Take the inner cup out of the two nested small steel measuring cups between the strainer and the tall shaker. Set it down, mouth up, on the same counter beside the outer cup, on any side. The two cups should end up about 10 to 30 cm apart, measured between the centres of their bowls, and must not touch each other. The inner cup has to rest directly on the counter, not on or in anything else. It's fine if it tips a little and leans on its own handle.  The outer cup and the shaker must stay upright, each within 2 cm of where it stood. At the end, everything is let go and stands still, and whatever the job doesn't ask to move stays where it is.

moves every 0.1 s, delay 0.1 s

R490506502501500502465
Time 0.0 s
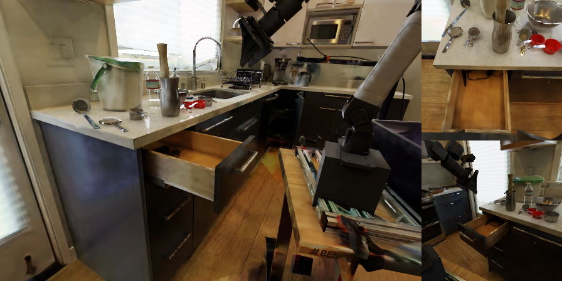C521 R527500420434567534547502588073

R479512503502500503465
R468520506503501505478
R461530506502501504500
R463534506501502503506
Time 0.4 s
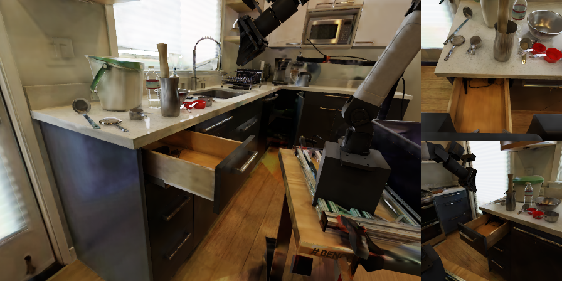C521 R521501421430562535546502589036

R462531508502502504500
R461527509503503506500
R459527509504503507500
R470523506503503505500
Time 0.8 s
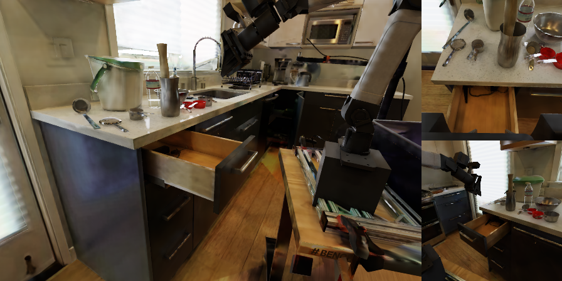C521 R510509423428559536546502589038

R470524506503503505500
R468524507503503506500
R461529507503502506500
R472528504502502503500
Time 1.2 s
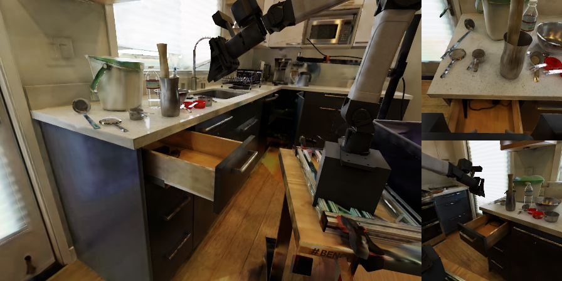C521 R499514425424552539547501588038

R473528504502502503500
R470526505503502505500
R463528506503502506500
R472526504502502504500
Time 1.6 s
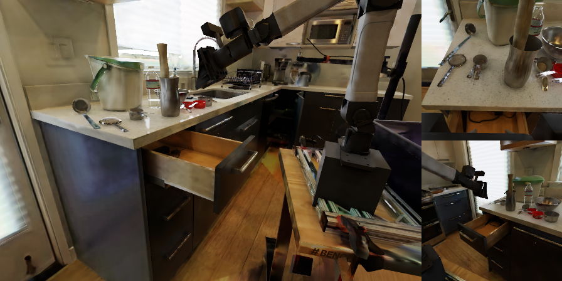C521 R490520427422548541547501588038

R471522504502502505500
R466515506504503507500
R458517507504503509500
R468515504503502507500
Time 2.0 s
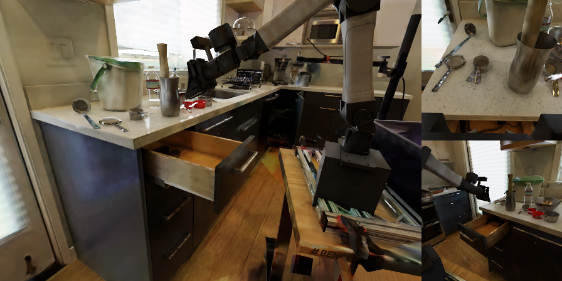C521 R481528428421544543547500588038

R469518504503502506500
R467517505503502507500
R460518507504502508500
R471518503503502505500
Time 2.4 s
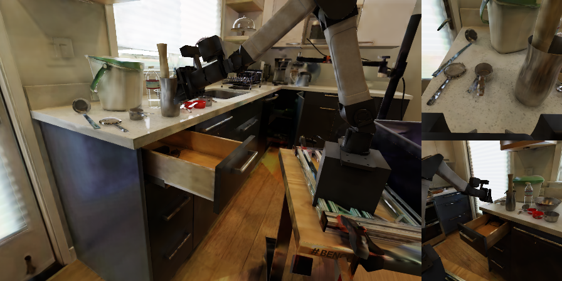C521 R470533430419537545548500588038

R476518502502502504500
R479514502502502504500
R477513503503501504500
R481515502502501503500
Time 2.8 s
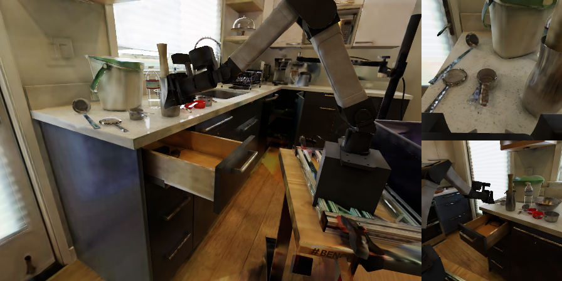C521 R462537432417532546549500587038

R485517500
R489517499501501500500
R490515499501501500500
R491515498
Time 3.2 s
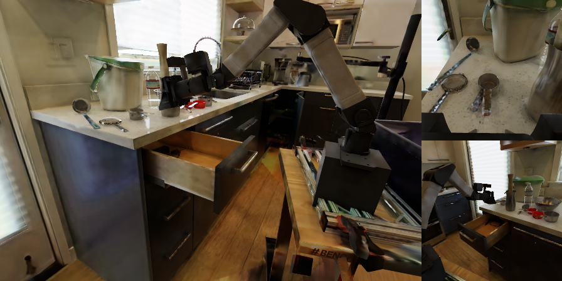C521 R458539433416529547549501587038

R491516499501501500500
R492517498
R494517498
R496516497
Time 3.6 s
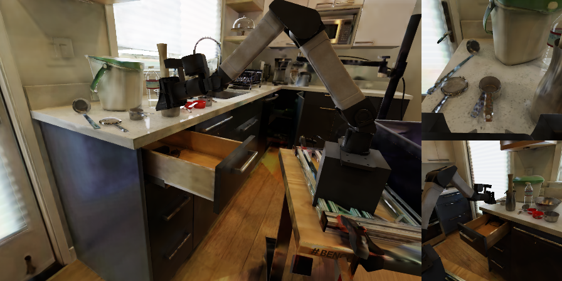C521 R455540433416527547549501587038

R498514497
R499514497
R499514497
R500515497
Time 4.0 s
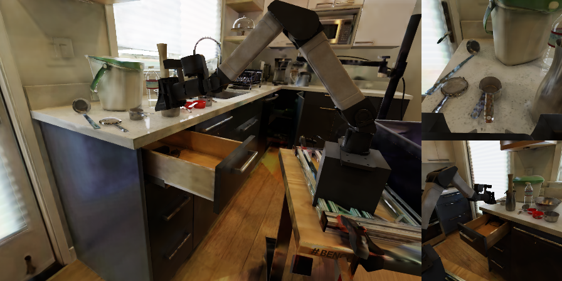C521 R454540433416526547549501587038

R500514497
R501509498
R501503500
hold
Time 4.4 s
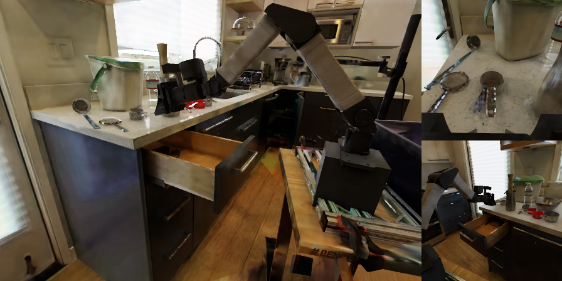C521 R454544432416528547549500587038

hold
R496503505501499500500
R491506508
R491506508
R491506508500498500500
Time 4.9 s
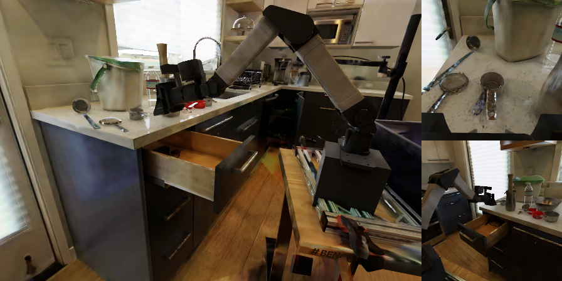C521 R452544433416527548550500587038

R492504507
R493502507
R494503508
R496505508
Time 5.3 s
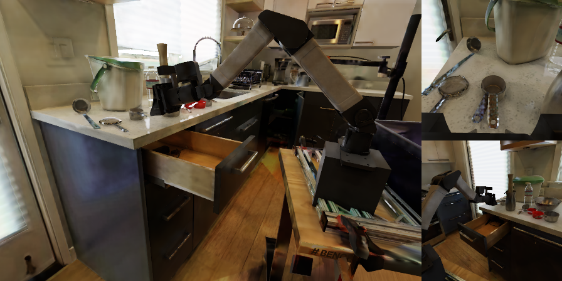C521 R449544434416526548549500587038

R496507507499498498500
R496508507499498497500
R496509507499498496500
R497510507499498496500
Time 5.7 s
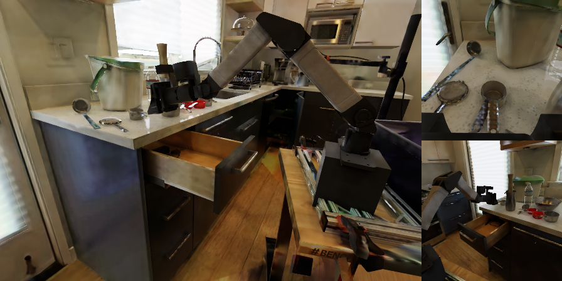C521 R446543435415524547549500587038

R501510505499499496500
R503511504498499496500
R504511503498499495500
R504511503498499496500
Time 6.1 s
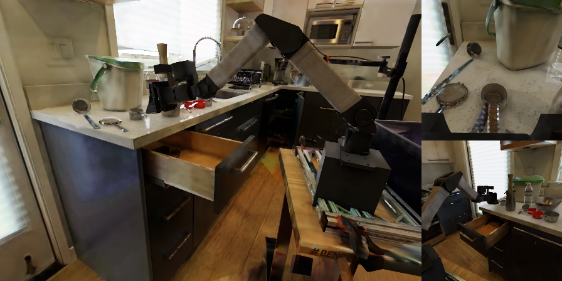C521 R445543436415524547549500587038

R504510504498499496500
R503509503499499497500
R502507502
R501503500
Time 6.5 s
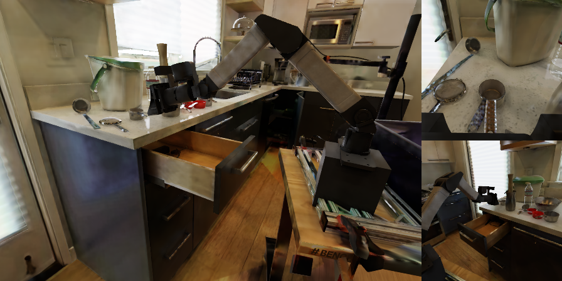C521 R446546437416527547548500587038

hold
R499498499
R499497499
R499497499
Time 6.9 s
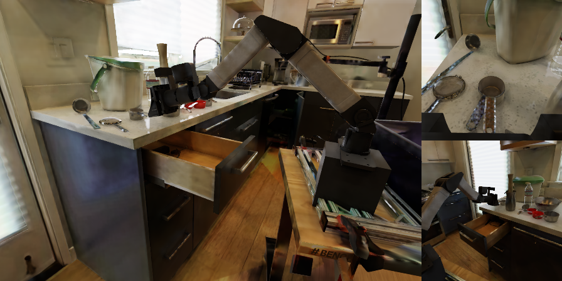C521 R446547437416528546548500588038

R499497500
R499497500
R499497499
R499498500
R499497500
R499497500
R499498500
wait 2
R500499500500500500461
R500499500500500500461
R500499500500500500476
R500499500500500500488
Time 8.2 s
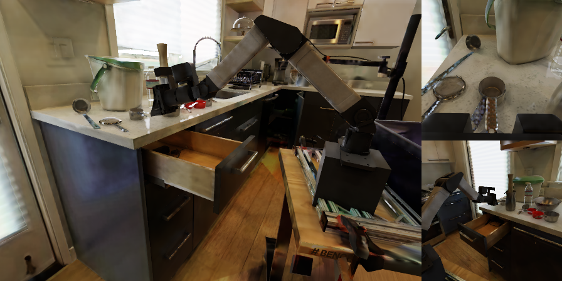C521 R446546437416528546548500588012

R500499500500500500488
R500499500500500500488
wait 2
R499491500
R499483500
R499471501
R498461501
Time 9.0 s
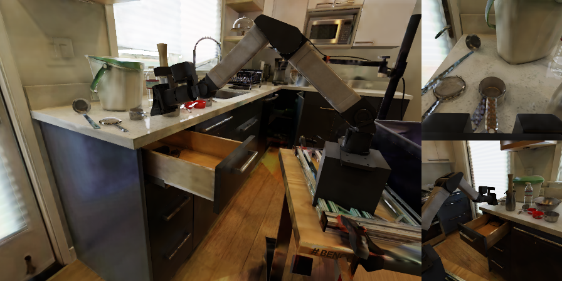C521 R446546437416529546548499588012

R499446500500496502490
R500432499501492503490
R504440497501485504490
R507455497501480504490
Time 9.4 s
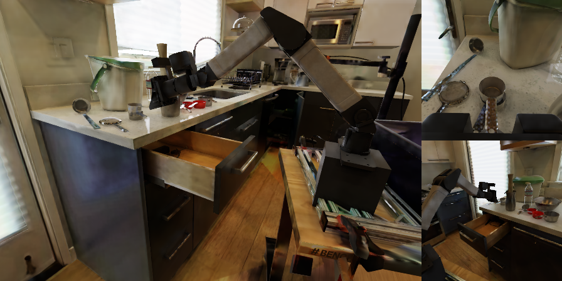C521 R446537436414531542544499590012

R510476495500476503490
R514496492500474500490
R515505486500472498490
R513503483500471499490
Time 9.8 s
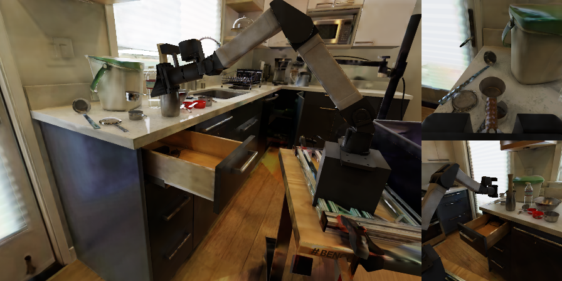C521 R448530438407528524525501597012

R512495481500470501490
R512494481500470502490
R514495482500470501490
R514496483500470501490
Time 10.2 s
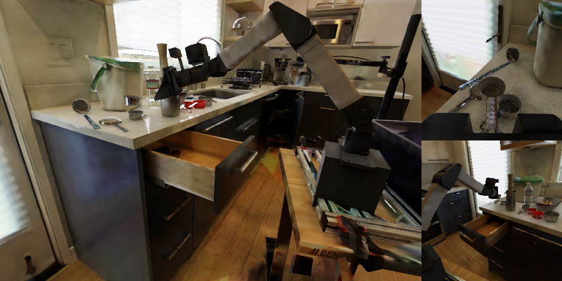C521 R451532435404528498499502600012

R513496484500470501490
R511498485500472501490
R510505486499478500490
R512514486498479498490
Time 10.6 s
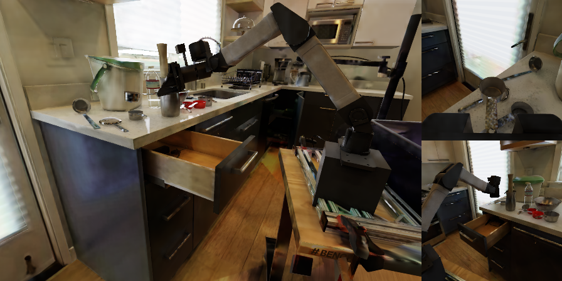C521 R453527434407525474473500596012

R513518486498479497490
R511515489498483497490
R511512492498485498490
R511509493498487498490
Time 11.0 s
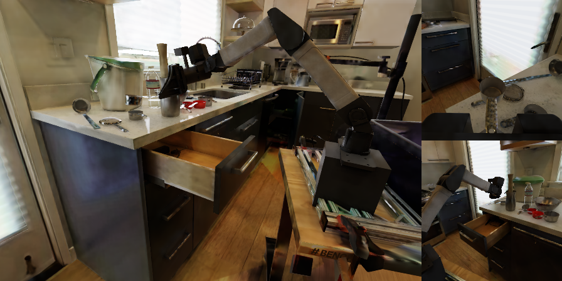C521 R455529431413525458457501590012

R508508494498490498490
R507509495498493498490
R506509496498496498490
R504509497498498498490
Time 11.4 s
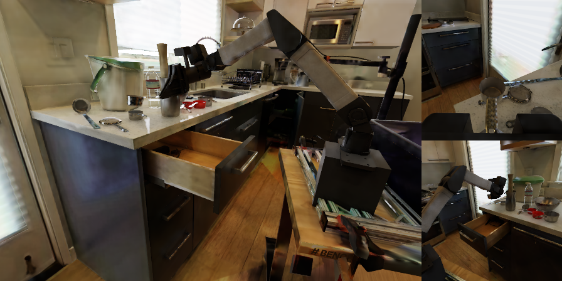C521 R457529430417525451449501586012

R503508499
R503508500
R503508500
R502506500
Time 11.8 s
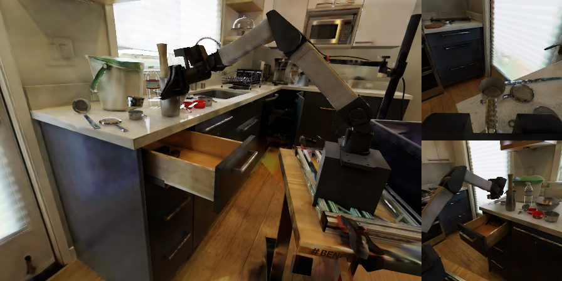C521 R457530429418526449448502585012

R502503500
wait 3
R501508500
R501516500
R500524500
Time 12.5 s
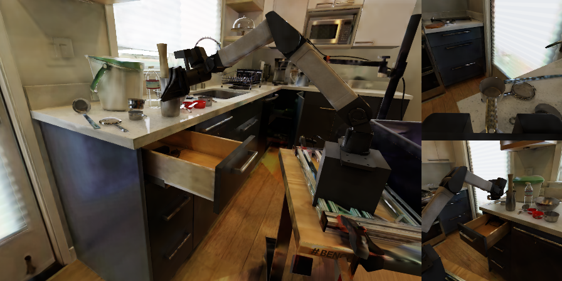C521 R458532429418526449448503585012

R499527501
R498521501
R497515502
R496509502502500503490
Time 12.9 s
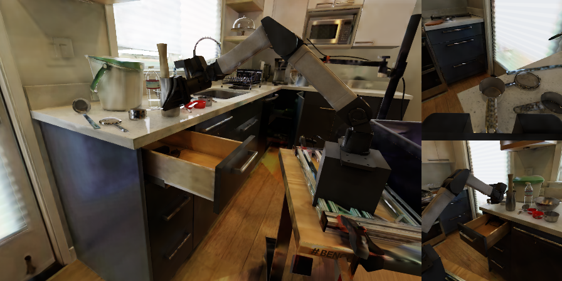C521 R459540428419527448448507585012

R496507502502500504490
R497509502502500503490
R498508501
R498509501
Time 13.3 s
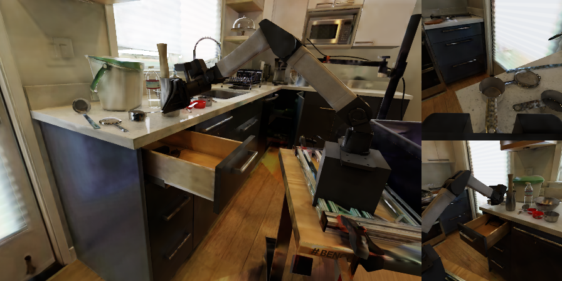C521 R458542429418527449448505585012

R498509501
R498507502
R498509501
R498510501
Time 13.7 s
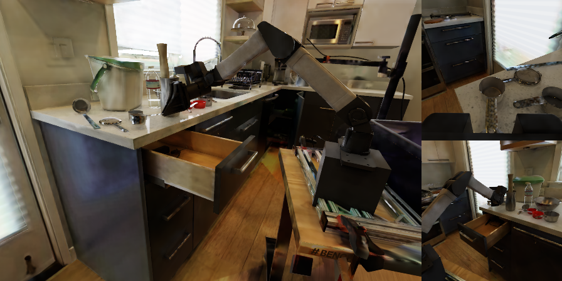C521 R458544429419527449448505585012

R498508501
R498506501
R498503501
R498501501
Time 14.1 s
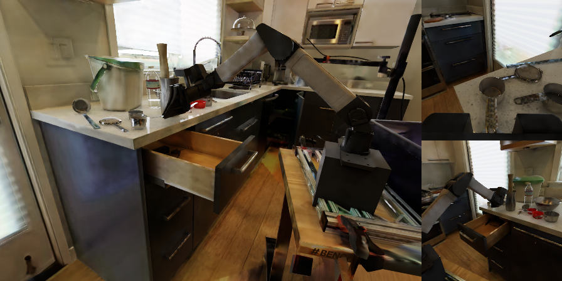C521 R459546429419527448448505585012

R498501501
R498501501
hold
hold
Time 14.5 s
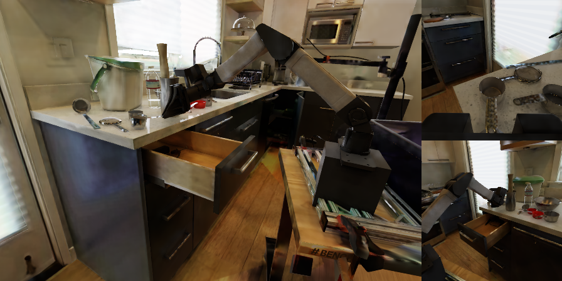C521 R458546429418526449448504585012

hold
R500501500500500500522
R500501500500500500522
R500501500500500500520
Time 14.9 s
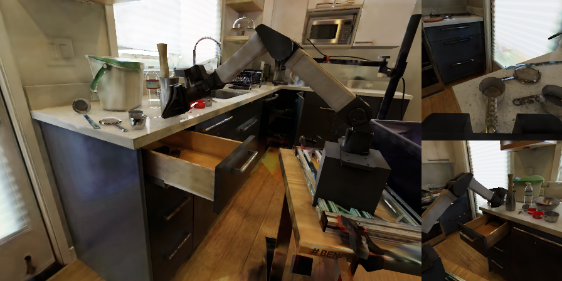C521 R458546429418526449448503585023

hold
hold
R501502499
R501502499
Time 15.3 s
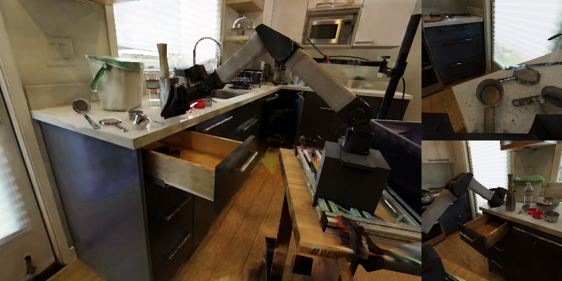C521 R458546429418525449448502585034

hold
R502494501
R504487502
R510475506
R515463509
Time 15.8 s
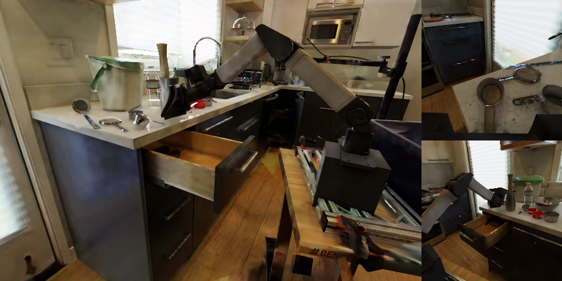C521 R458547429418526449448503585034

R523451514
R527439517
R527438515502499503500
R525445511502499503500
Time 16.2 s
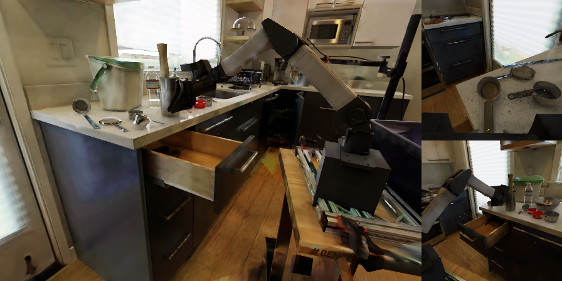C521 R464540434418526450449505586034

R517463503
R510475496
R505481494
R503482494
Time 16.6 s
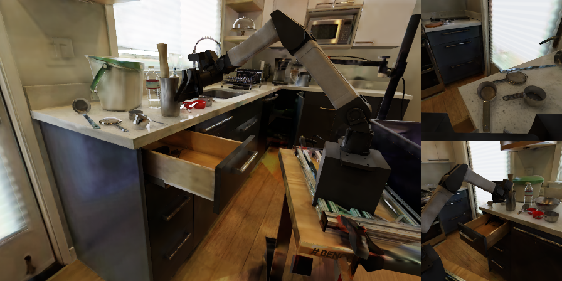C521 R469533438417526450449504586034

R502481495
R502480495
R502481497
R501483498
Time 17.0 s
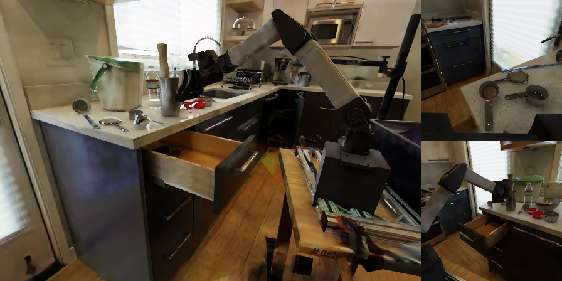C521 R470531438418526450449505586034

R500490498
hold
R499504499
R499505500
